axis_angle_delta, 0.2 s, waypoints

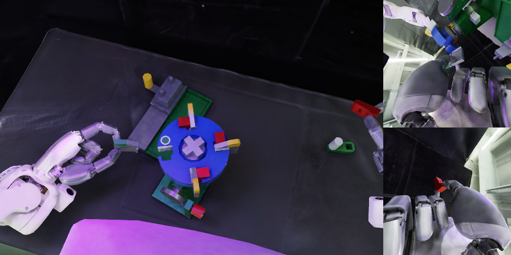R 491 -241 297, 54 84 2, -79 50 35, 19, tips -42 -80 197, -40 -106 198, -21 -75 99, -2 -79 92, 15 -87 82. L 370 199 180, 32 -93 -19, 95 32 5, 7, tips -40 89 191, -40 104 193, -20 75 102, 0 77 96, 19 83 84. Camera 187 3 796, 38 9 -92, 24 -97 0

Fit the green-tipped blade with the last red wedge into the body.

right position: -0.8 0.0 -0.3; rotation: -0.85 -0.38 0.37 4.1; gripper: 0.0; thumb: 0.0 0.0 0.0; index: 0.0 0.0 0.0; little: 0.0 0.0 0.0
left position: -0.9 -0.7 0.0; rotation: -0.95 0.14 0.27 3.8; gripper: 0.0; thumb: 0.0 0.0 0.0; index: 0.0 0.0 0.0; middle: 0.0 0.0 0.0; ring: 0.0 0.0 0.0
